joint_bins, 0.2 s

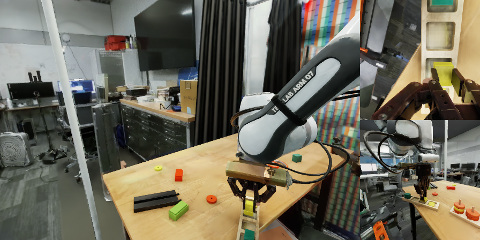R joints -25 -26 27 -168 19 144 53, 326 -19 39, -1 0 -100, 94 35 0, 26. Camera 135 458 436, 69 -68 -24, -71 -70 -3

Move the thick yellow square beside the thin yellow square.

127 132 129 128 128 129 129 0
